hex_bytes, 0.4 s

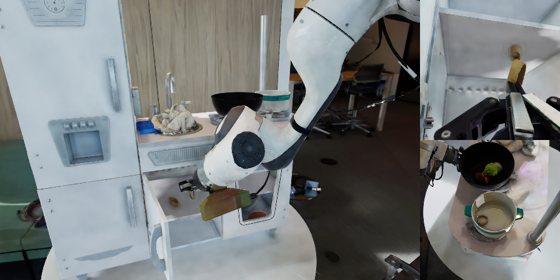R -63 379 672, -38 61 69, -87 0 -48, 3. Camera 669, -1 32 95, 100 3 0

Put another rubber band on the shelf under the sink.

8007F89EF800800800F5C
